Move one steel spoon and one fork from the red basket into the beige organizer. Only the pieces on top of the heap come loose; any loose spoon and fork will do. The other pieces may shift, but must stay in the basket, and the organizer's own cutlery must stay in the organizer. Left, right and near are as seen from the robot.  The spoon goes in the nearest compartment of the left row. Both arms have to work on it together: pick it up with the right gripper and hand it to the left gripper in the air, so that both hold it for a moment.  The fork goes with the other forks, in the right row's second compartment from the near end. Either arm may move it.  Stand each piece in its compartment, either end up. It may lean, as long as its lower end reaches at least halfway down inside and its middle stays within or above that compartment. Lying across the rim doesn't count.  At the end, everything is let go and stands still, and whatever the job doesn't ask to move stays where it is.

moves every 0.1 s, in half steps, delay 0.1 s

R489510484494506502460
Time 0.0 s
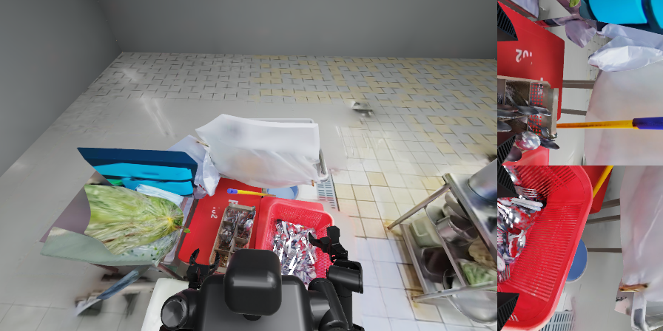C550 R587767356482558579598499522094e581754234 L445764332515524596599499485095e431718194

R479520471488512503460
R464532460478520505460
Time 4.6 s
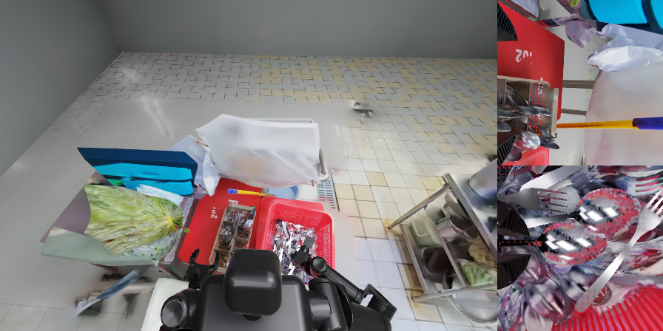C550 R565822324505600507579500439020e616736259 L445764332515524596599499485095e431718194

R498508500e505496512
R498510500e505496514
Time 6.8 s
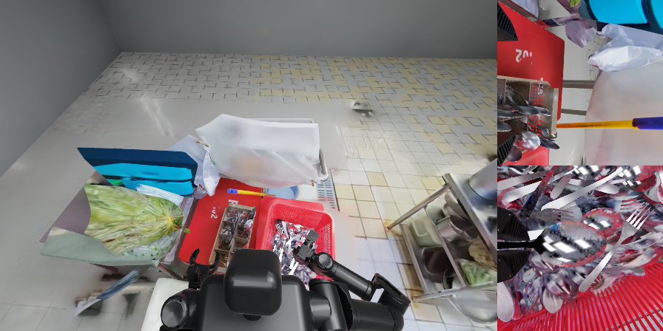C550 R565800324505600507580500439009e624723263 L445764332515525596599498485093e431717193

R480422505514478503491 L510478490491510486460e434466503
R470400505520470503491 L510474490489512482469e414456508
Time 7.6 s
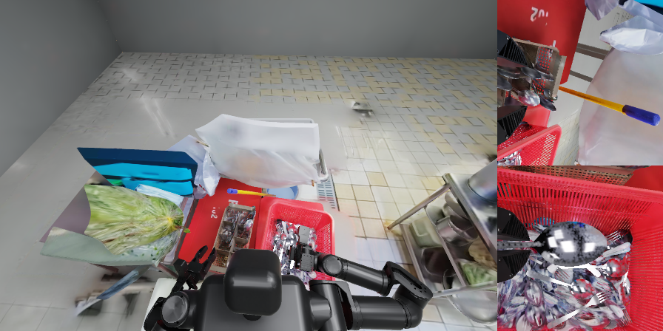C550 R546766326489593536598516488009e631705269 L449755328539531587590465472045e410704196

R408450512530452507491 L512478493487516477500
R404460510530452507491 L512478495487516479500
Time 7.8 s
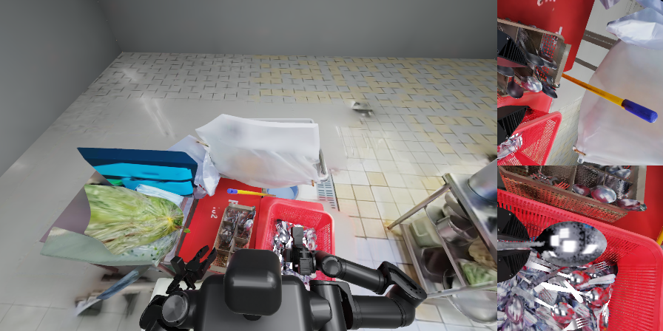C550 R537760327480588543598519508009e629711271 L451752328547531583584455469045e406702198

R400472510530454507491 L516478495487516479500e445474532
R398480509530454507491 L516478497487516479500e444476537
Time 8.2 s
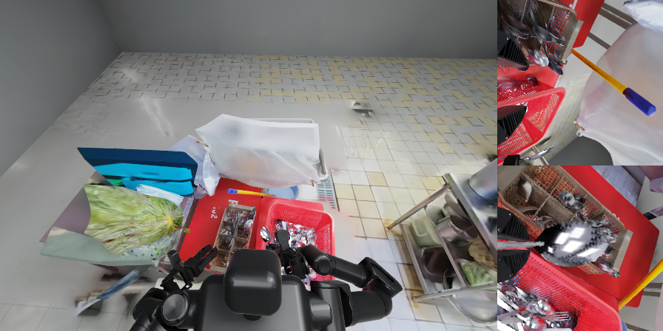C550 R517755329460576551588517544009e619727279 L455748327561529574571438466045e396698204

R386506509528454505491 L520488505489514480500
R378512507528452505491 L520490509489512482500
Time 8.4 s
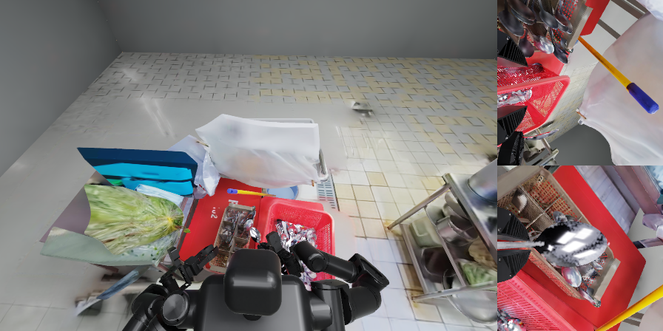C550 R506755330450570552579513560009e613733285 L457746327567527569563430466045e392698208

R384520505524458505491 L519496511491510486500
R394524505520466503491 L517500511496508490500
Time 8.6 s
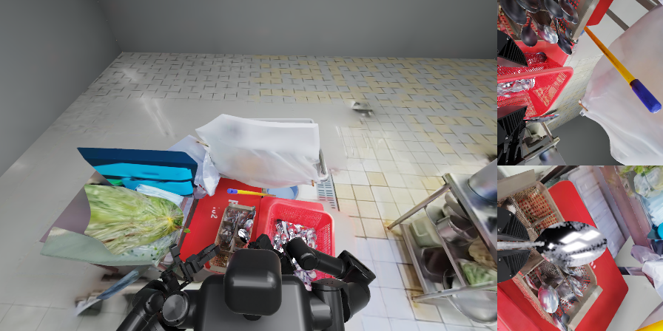C550 R494756331440563549568507573009e605739289 L459745328571525565557425466045e388699212

R418524502512476501491 L510502510498504494500
R436520501508482502491 L508502506498502496500
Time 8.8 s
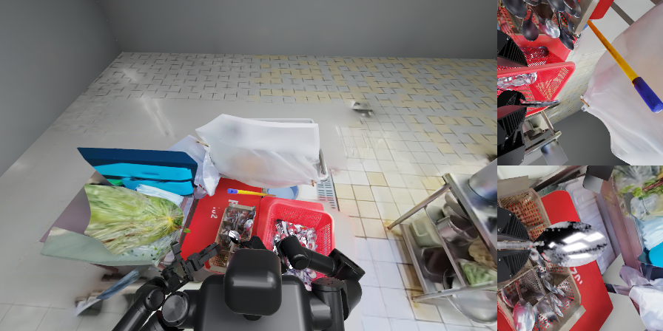C550 R484758332435559547560503580009e599743292 L461745329574524563554423466045e385700215

R460514502506490502491e468518503 L502502504
R474510497502494500491e478516499
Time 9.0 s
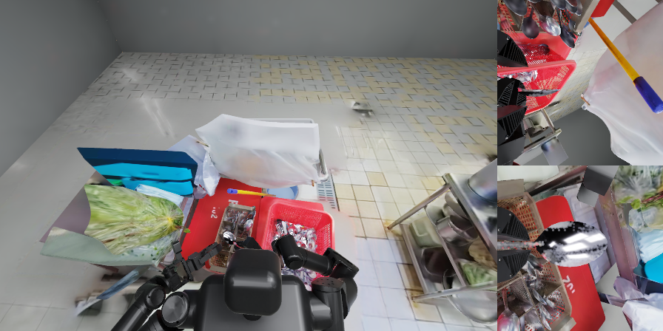C550 R478760332432558545555500583009e595745294 L461745329574524562553422466045e385701216

R488504497
R496502500
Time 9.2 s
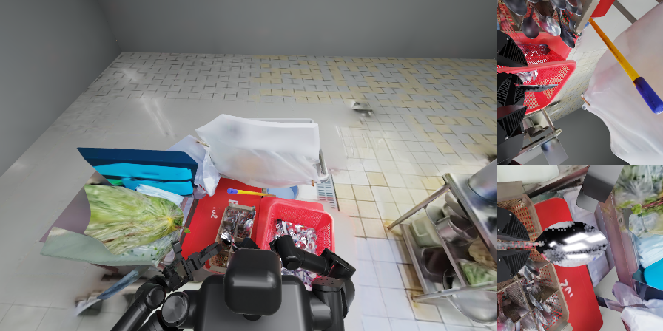C550 R476761332431557544554500584009e593746293 L461745329574524562553422466045e384701217

hold
hold
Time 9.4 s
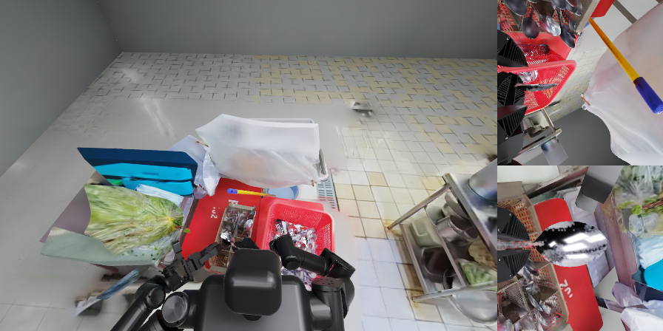C550 R476761332431557544554500584009e593746294 L461745329574524562553422466045e384701217

L519506515
L535510530
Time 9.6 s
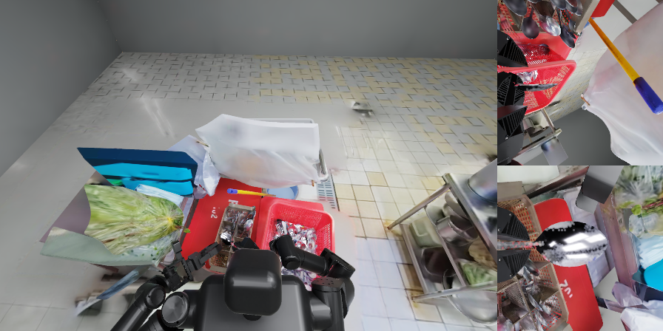C550 R476761332431557544554500584009e593746294 L462746330574524563553422466045e384702218

L550512538
L552512540
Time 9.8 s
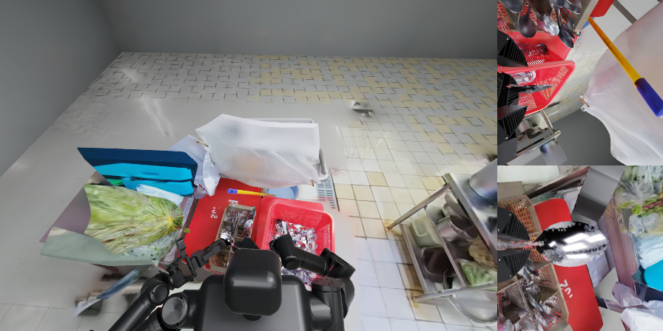C550 R476761332431557544554500584009e593746294 L466747333574524563554422467045e381705224

L541508530
L529506521
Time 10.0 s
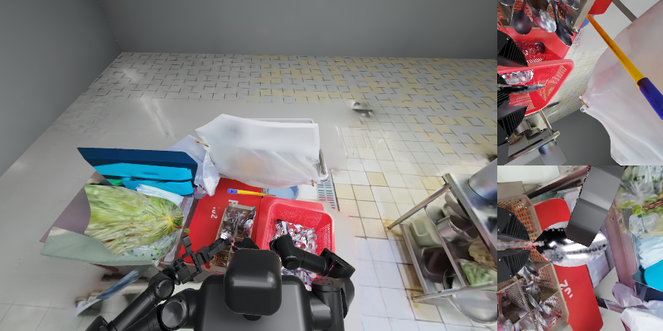C550 R476761332431557544554500584009e593746294 L470748337574524563553422467045e378708231

L514504509498500498460
L506502502498500498460
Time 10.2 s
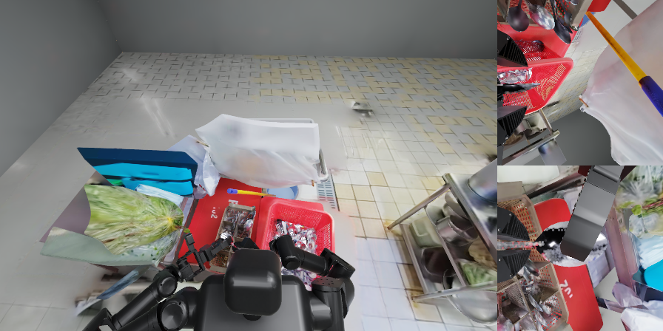C550 R476761332431558544554500584009e593746294 L473749339574524563553422467041e376710235

L500500500500500500464
L500500500500500500484
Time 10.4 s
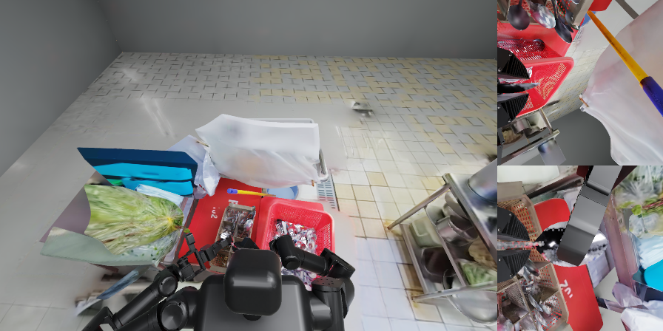C550 R476761332431558544554500584010e593746294 L473749339574524562552422467014e376710236

L500500500500500500490
L500500500500500500490
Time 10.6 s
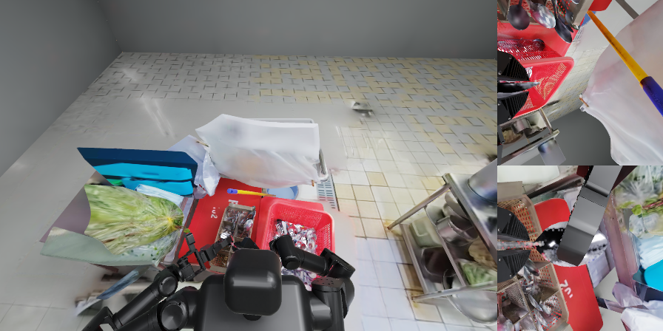C550 R476761332431558544554500584010e593746294 L473749339575524562552422467011e376710236

L500500500500500500490
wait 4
R500498500500500500527
R502498500500500500527
R506496498500500500523
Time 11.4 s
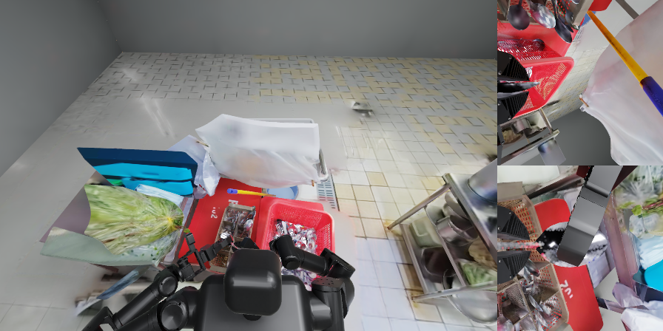C550 R476761332431558544554500584019e593746294 L473749339574524562552422467011e376710236

R508492498502500500510
R530490495500502500500 L490498500502502504490
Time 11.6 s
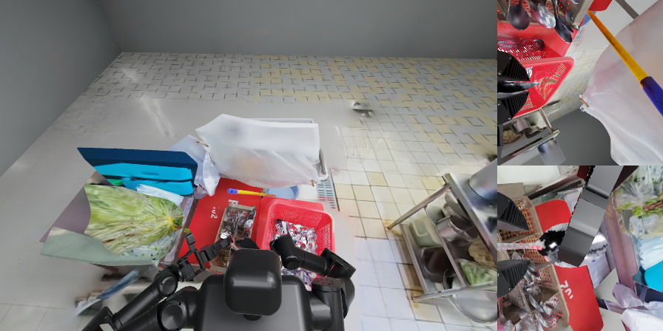C550 R476761331431558544553500585033e594746293 L473749339574524562552422467011e376710236

R552490492 L480496501504502506490
R584492502492508494500 L468492497508500510490
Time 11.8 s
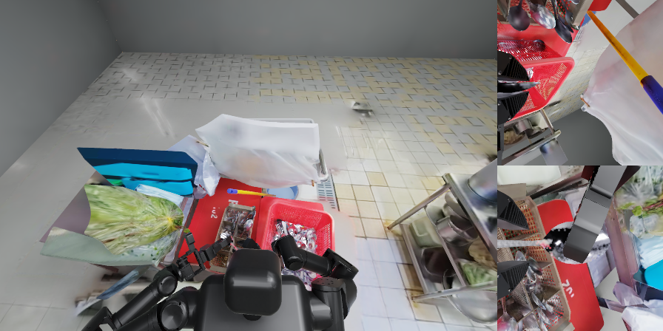C550 R480760330431558544554500584035e597744292 L472748339575524562553423466011e376710235

R607492509485512489500 L464492494511502514490
R625496530483518483500 L466488492513502515490
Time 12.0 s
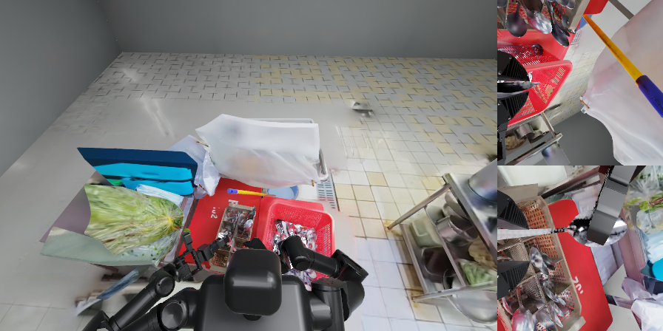C550 R489760329433562542556503583035e604740290 L469748339574525562556426463011e377708232

R632502540479522481500e565432487 L468486489515502517490
R633508554475526477500e552434496 L473488485517504519490
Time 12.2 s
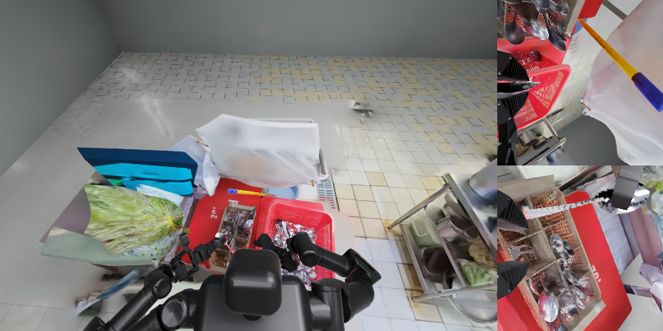C550 R501760331440569540560506579035e612733288 L465747338573526563560431459011e378707228

R633514556471526475500 L475490485517504519490
R631522562471528473500 L479494485515504517490
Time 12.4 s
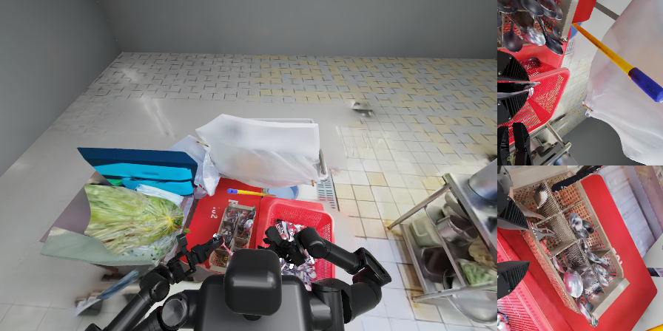C550 R514761335449578537567509573035e617726288 L463746337572528563564438454011e380705224

R631528562469530473500 L479496485515504517490
R625540559467528473500 L479500483515504517490
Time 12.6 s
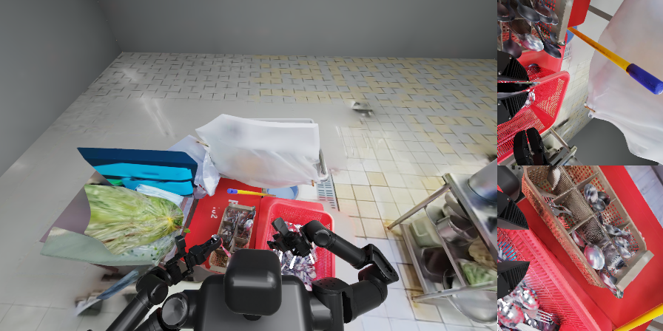C550 R527764341460586532575511565035e620720290 L460746335571529564567445450011e382704221

R623544559465528472500 L479502483515502519490
R619554557465528472500 L479508483515502517490
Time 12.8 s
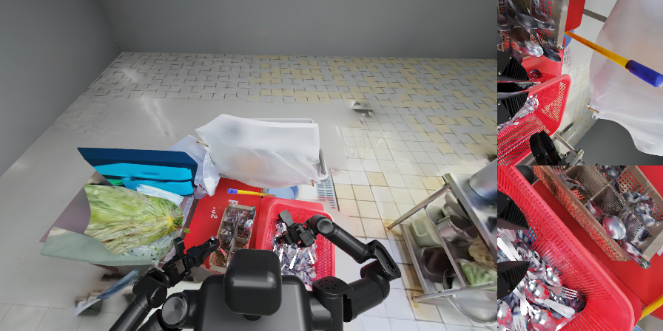C550 R540768346471593524582511556035e620716293 L458746334570530565570453446011e384703217

R613562557467528473500 L479512483515504517490
R606574551469526475500 L479524485511502516490
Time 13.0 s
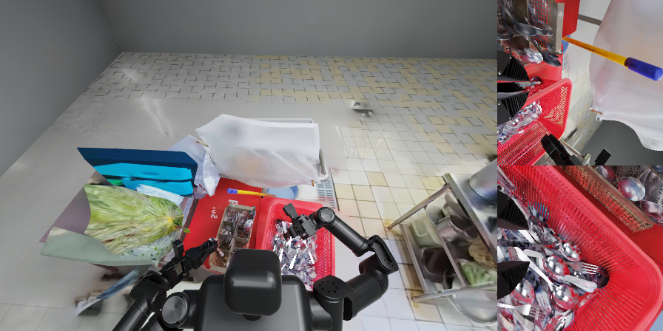C550 R552773351483597515588509547035e618714297 L456746332569531566572461442011e387702214

R602582550471524477500 L479532487509502514490
R592594542473522479500e460496554 L487532489506502508490
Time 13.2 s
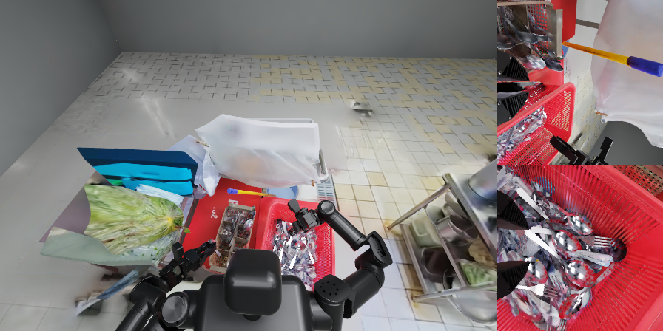C550 R562781356492600505592506539035e615714302 L454749331568532566573468440011e388701212

R584602538475520481500e451502558 L494528490504500506490
R567596527483514487500 L500518494
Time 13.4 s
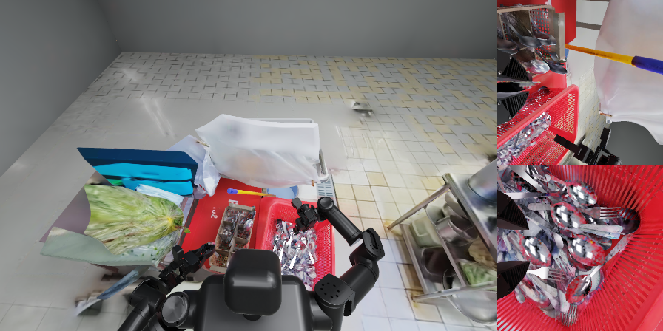C550 R571791360499600496595503532035e611714307 L453752330567533566574471439011e389701212

R549592520490510494500 L502510498e494496504
R529574511496504500500 L500504500e492494506
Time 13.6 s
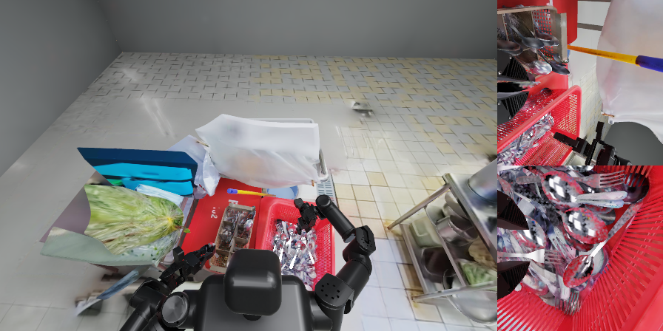C550 R578801363503600491596499528035e606716311 L453754329567533567574472439011e389702211

R512558505e486506509 L500504498
R504536504e500488508
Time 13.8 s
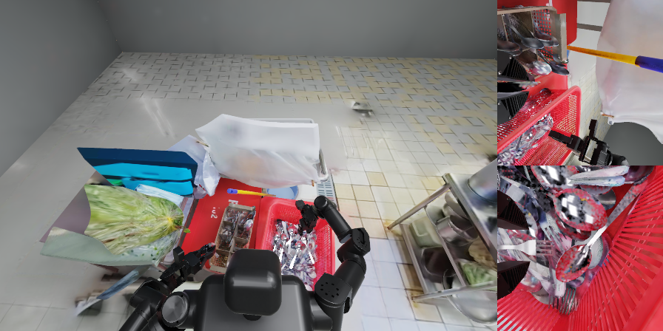C550 R580809364502599490596500527035e603719313 L453754329567533567574472439011e388701212

R510522502
R506508502
